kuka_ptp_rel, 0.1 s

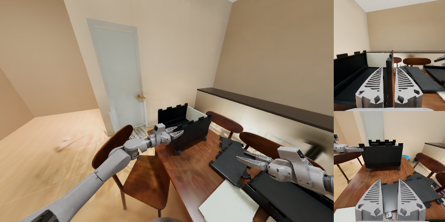R joints -121 -41 61 -127 52 -20 35, 394 -416 220, 79 36 -50, 42 -91 0, 61. L joints 44 34 27 -113 -32 15 -19, 578 -78 255, 59 -80 -9, -80 -60 -1, 43. Base. Camera 40 24 669, 90 -1 -44, -1 -100 2

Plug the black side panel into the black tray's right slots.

R: GRIP(60.6)
L: PTP_REL {A1 1.60, A2 1.37, A3 -1.39, A4 -1.34, A5 -0.76, A6 -0.33, A7 -0.27}
L: GRIP(45.0)
